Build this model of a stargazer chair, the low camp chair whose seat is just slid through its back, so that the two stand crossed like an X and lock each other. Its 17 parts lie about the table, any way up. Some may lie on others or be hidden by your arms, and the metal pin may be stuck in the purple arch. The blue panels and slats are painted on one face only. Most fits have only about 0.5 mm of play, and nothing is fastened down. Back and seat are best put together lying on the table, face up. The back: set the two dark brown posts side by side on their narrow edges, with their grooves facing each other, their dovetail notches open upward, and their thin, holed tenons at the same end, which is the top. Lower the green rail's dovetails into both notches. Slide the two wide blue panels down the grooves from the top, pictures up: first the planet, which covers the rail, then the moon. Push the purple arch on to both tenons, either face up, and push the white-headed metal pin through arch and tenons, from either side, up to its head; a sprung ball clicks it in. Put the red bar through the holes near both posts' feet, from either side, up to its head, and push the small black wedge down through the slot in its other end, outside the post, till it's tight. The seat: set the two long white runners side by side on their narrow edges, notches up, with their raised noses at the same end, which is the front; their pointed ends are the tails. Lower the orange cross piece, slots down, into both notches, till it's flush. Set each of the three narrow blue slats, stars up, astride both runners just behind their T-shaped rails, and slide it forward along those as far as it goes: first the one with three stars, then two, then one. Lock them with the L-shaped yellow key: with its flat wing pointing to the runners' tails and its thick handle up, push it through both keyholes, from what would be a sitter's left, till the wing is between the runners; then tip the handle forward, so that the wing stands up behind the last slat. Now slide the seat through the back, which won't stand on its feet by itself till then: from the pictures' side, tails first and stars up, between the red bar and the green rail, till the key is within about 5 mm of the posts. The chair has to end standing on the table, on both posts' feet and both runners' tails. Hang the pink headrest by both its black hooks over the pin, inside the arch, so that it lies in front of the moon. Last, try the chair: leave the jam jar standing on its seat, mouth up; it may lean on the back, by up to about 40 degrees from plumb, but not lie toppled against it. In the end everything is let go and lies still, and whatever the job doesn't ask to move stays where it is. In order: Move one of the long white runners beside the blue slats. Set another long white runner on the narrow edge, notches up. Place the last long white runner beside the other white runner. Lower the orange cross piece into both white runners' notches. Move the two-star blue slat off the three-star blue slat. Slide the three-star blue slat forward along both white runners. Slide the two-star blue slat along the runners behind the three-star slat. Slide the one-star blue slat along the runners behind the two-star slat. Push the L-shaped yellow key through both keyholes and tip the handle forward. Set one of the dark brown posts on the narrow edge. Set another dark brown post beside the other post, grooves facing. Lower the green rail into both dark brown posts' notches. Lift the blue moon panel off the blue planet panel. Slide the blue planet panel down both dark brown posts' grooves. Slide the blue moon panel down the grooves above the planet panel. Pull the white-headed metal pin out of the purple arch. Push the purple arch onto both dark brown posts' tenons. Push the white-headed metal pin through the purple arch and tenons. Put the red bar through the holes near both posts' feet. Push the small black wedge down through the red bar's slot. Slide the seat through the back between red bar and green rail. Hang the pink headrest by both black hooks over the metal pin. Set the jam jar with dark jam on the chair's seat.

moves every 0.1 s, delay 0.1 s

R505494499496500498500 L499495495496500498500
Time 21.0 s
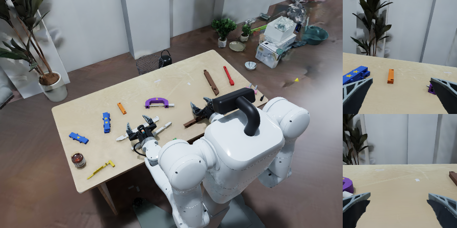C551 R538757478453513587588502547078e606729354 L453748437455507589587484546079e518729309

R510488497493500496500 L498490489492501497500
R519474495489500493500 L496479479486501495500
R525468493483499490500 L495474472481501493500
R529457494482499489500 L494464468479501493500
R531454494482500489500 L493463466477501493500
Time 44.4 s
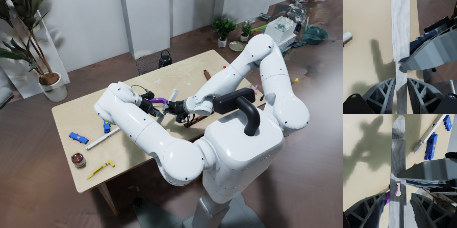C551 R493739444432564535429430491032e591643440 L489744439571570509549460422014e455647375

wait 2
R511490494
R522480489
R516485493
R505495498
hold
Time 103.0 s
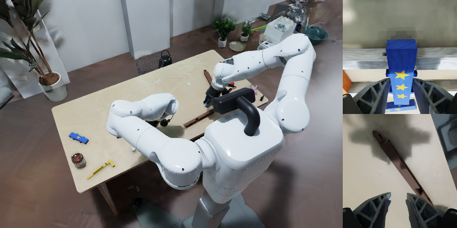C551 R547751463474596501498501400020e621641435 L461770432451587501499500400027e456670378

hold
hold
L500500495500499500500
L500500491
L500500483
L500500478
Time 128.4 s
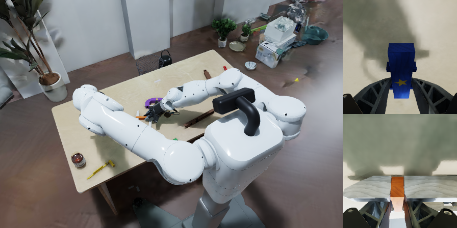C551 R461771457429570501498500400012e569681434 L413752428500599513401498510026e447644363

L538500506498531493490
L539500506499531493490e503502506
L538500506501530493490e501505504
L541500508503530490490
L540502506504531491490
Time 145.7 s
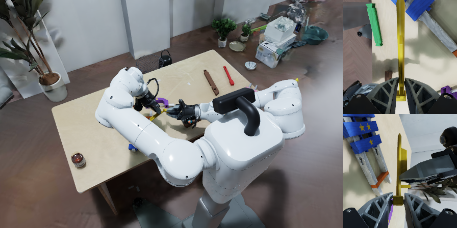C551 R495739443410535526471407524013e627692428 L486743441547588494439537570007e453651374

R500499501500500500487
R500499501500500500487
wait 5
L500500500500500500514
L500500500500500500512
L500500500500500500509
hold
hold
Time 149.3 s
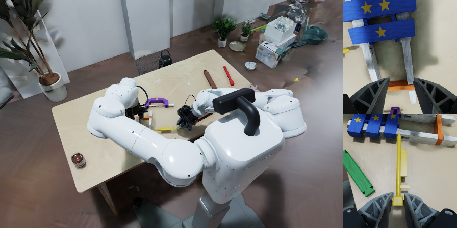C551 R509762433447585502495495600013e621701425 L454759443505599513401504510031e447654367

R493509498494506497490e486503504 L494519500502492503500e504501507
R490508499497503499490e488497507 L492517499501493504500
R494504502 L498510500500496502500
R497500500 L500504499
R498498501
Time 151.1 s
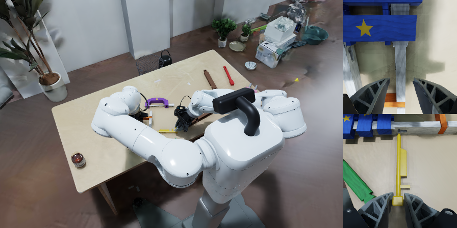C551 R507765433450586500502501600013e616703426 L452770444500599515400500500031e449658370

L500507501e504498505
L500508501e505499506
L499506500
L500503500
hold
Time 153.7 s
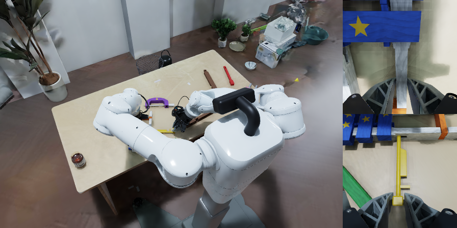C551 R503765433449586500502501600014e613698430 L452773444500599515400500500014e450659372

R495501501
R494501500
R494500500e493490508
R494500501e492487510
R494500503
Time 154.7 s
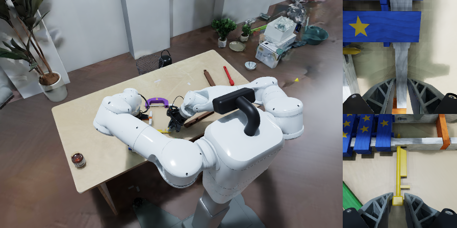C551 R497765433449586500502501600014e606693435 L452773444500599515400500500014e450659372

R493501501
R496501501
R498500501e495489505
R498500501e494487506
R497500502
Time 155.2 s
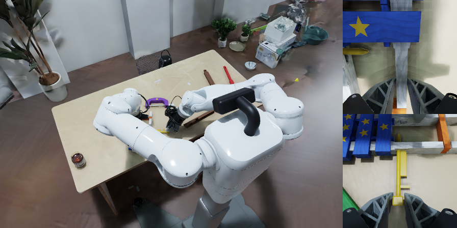C551 R495765433449586500502501600014e603690436 L452773444500599515400500500014e450659372

R497501501
R495501501
R494501501e492492504
R495500501e492490504
R495500503
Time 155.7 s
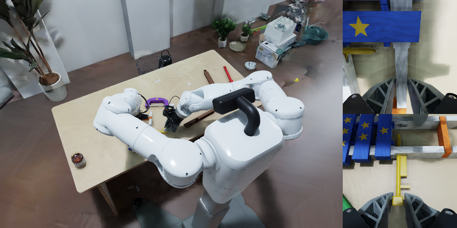C551 R492765433449586500501501600014e599687438 L452773444500599515400500500014e450659372

R494501502
R494501501
R494501501
R494500501e491492503
R495500501e492490503
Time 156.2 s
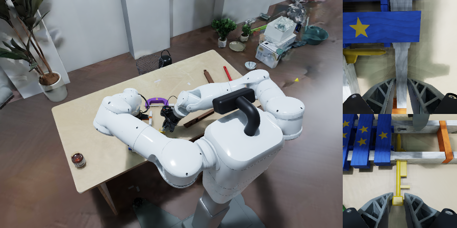C551 R489765433449586500502501600014e596686438 L452773444500599515400500500014e450659372

R497501502
R498501502
hold
hold
hold
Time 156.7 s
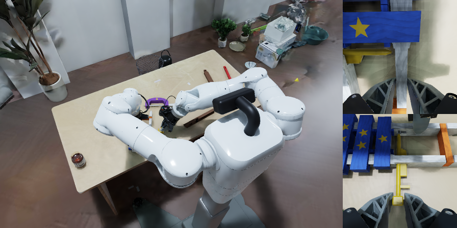C551 R488765433449586501501500600014e594684439 L452773444500599515400500500014e450659372

hold
R500499500500500499505
R499498499501501498500
R496498500
R494499500
R495500500e493492502
R496500499e493491503
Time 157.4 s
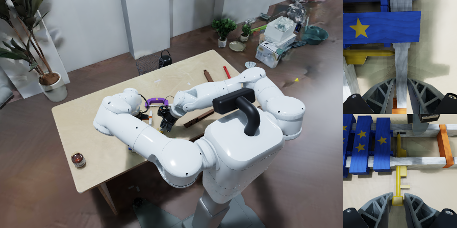C551 R486765433450587501503500600014e592684439 L452773444500599515400500500014e450659372

R497500501
R497500501
R495499501
R493499500
R494500500
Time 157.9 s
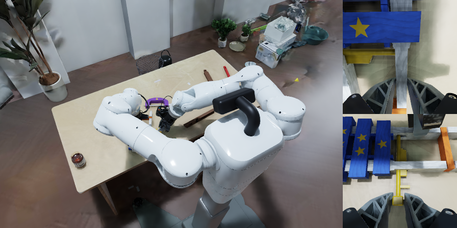C551 R484765433450587502502499600014e589682439 L452773444500599515400500500014e450659372

R494500501e492493501
R493500501e491492501
R494499501
R494499500
R494500500
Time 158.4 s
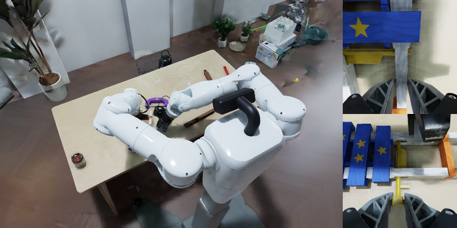C551 R481765433450587502502499600014e585680439 L452773444500599515400500500014e450659372

R494500501
R495499501
R495499500
R495499500
R496499500e494494500
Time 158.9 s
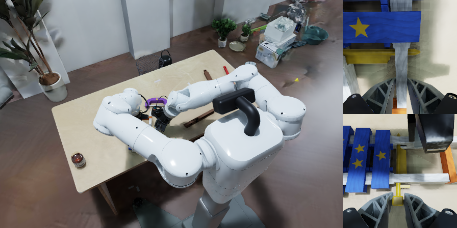C551 R478765433451587502502499600014e583680439 L452773444500599515400500500014e450659372

R497499500e495493501
R498500501
hold
hold
hold
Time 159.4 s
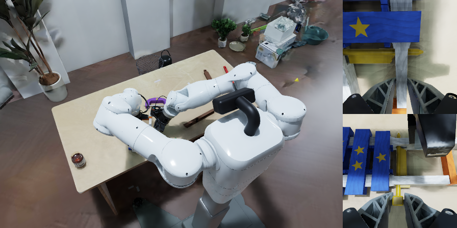C551 R478765433451587502502499600014e581679439 L452773444500599515400500500014e450659372

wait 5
R499499500500500501514
R499499500500500501508
hold
hold
hold
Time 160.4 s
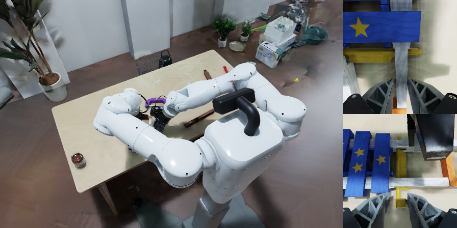C551 R477765433450586502502499600022e581679439 L452773444500599515400500500014e450659372

hold
hold
R501501497500500499510
R502501495500500499510
R502500491500500500518
R503501489500500500513
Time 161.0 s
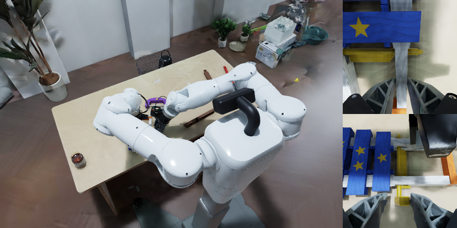C551 R478765432450587502502499600037e582679439 L452773444500599515400500500014e450659372

R503501488499500500506
R501501487
R500503488
R500505488
R499504491
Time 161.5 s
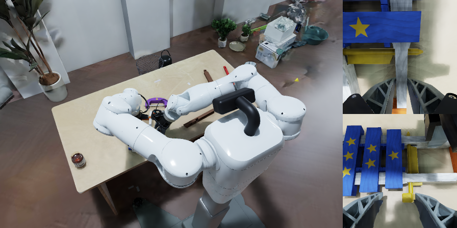C551 R479766427451587502503499600043e582680439 L452773444500599515400500500014e450659372

R499503492
R500503492e496498500
R500503492e496497500
R500503495
R499504495
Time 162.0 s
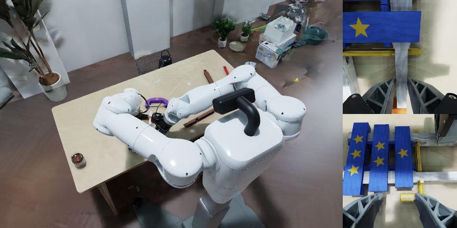C551 R479767424450587502503499600043e581681438 L452773444500599515400500500014e450659372

R499504495
R500505496
R500503499
R500502499
hold
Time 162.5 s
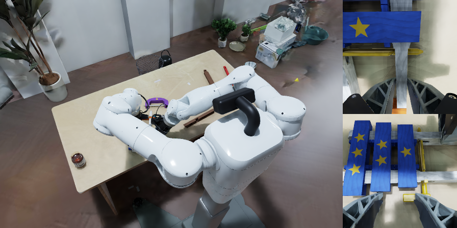C551 R479768422450587502502500600043e582680439 L452773444500599515400500500014e450659372

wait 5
R506493502501498499500
R512485504501497498500
R524477513502494497512
R533474518502492496512
R544482527503490495507
R551489531503488494500
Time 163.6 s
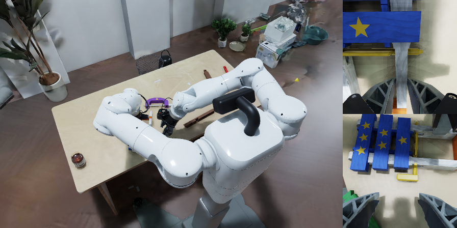C551 R492760428456590497489498599054e591671441 L452773444500599515400500500014e450659372

R556494534503487493500
R554494534503487494500
R555495534503488494500
R555495533502487494500
R554495532502487494500
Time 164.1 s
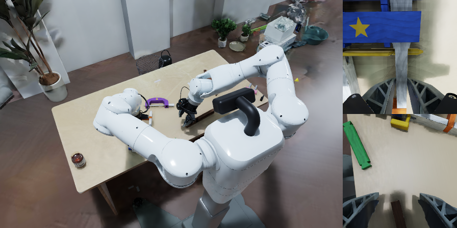C551 R524758445469595490461497592054e608657442 L452773444500599515400500500014e450659372

R552495534502489495500e527487494
R543500528501491496500e521496495
R535506523500493496500
R525508516500494497500
R519507513501496498500
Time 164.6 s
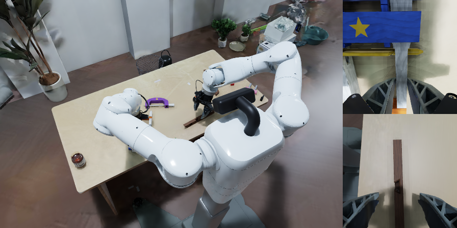C551 R541760455477596487447499585054e615653440 L452773444500599515400500500014e450659372

R510503507
R503500503
R500498502
R500499501
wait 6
R500508500500500500483
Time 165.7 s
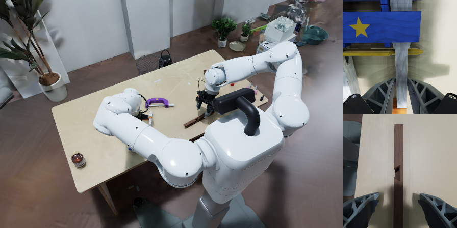C551 R544761457478597487446499584054e615653440 L452773444500599515400500500014e450659372

R499516500500500500483
R500519499499500500490
R500513498
R500511498
R499510498
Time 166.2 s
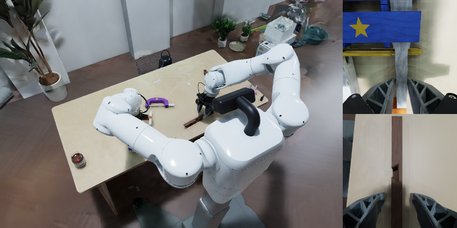C551 R543767457478597487446499584038e614656441 L452773444500599515400500500014e450659372

R499510498
R499509498
R499509498
R499509498
R500507498
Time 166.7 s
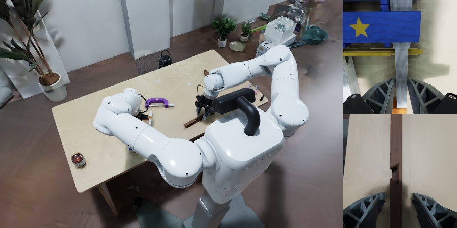C551 R543771457478597487446499584038e612658441 L452773444500599515400500500014e450659372

R500504498500499500462
R500502499500499500462
R500502498499500500477
R500502498499500500485
R500502498500500500484
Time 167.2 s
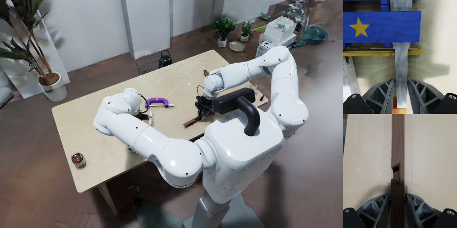C551 R543771457478597487446499584016e612658441 L452773444500599515400500500014e450659372

R500502498500500499484
R500502498
R500502498
R500502498
R500502498
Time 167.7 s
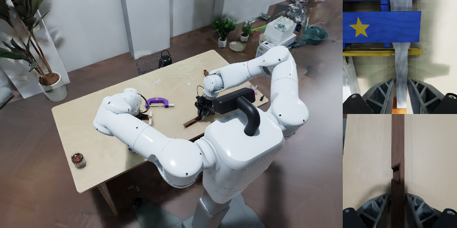C551 R543771457479597487447500585016e613658441 L452773444500599515400500500014e450659372

R500502498
R500502498
R500502498
R500502498
R500491498499504499490
R500480499499508498490
R498480503500515498490
R497487505500521497490
R498492505500524496490
R497493506500525496490
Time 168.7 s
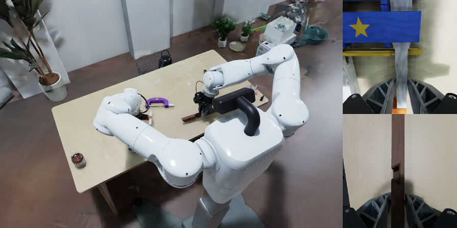C551 R543764459481598493475502597016e615657440 L452773444500599515400500500014e450659372

R497495505500526497490
R497496506500526497490
R498497506500526497490
R497497508500526498490
R497498508500526499490
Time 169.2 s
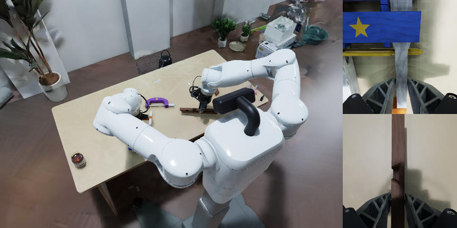C551 R542762463487599502524501597016e616662440 L452773444500599515400500500014e450659372

R497499508501527499490e497504501
R498499508502528500490e494496502
R499498511503527499490
R499498510503528499490
R498498511503529500490
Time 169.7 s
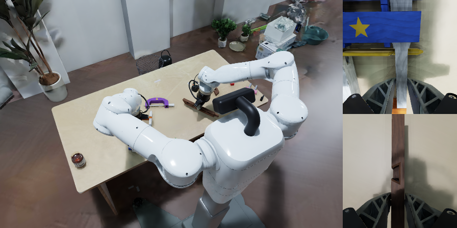C551 R542762467492599511570498571016e615665440 L452773444500599515400500500014e450659372

R498499511503529501490
R497499512504530502490
R497501510504531503490
R497502509504530503490
R498503507504525503490
